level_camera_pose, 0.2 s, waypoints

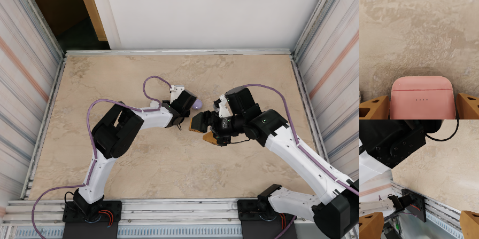R 55 732 367, -76 64 13, 63 77 -9, 69. L -23 942 608, -4 69 73, 100 4 1, 60. Camera 962, -1 87 49, 100 1 0
R514683342424564513563577491069 L494735402496569573600504501060

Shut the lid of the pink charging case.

R514683342424564513563577491070 L494736402496569573600504501075
